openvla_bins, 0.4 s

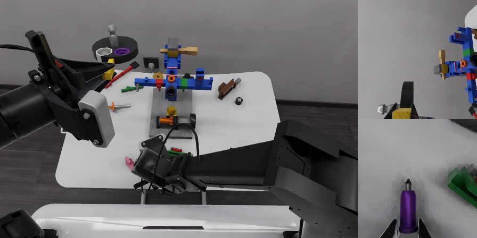R -52 151 681, -21 11 97, 90 -36 24, 18. L -112 -75 364, 69 -50 53, -1 72 70, 13. Camera 700, 3 -48 -88

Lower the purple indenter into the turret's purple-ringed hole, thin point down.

130 119 112 128 128 128 0 128 128 128 128 128 128 0
